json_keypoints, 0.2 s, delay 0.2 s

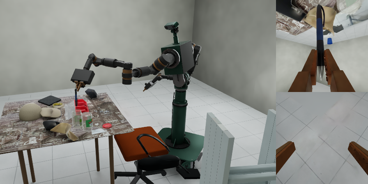R 573 -419 -183, 66 -1 -75, -5 -100 -3, 72. L 413 937 271, -10 76 -64, -99 -14 -1, 8. Base. Head 58 40. Camera -710 2177 846, 44 -83 -34, -88 -47 0
{"right": {"points": [493.7, -418.3, -92.7, 574.7, -373.6, -181.9, 570.5, -465.4, -184.3]}, "left": {"points": [425.2, 845.8, 348.3, 399.5, 935.2, 271.2, 427.4, 939.1, 271.6]}, "base": [0.0, 0.0, 0.000], "head": [1.014, 0.695]}

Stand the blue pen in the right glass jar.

{"right": {"points": [493.8, -418.2, -92.5, 574.7, -373.5, -181.9, 570.5, -465.4, -184.3]}, "left": {"points": [430.2, 845.4, 343.5, 408.3, 936.3, 267.6, 428.2, 939.0, 267.7]}, "head": [1.012, 0.697]}
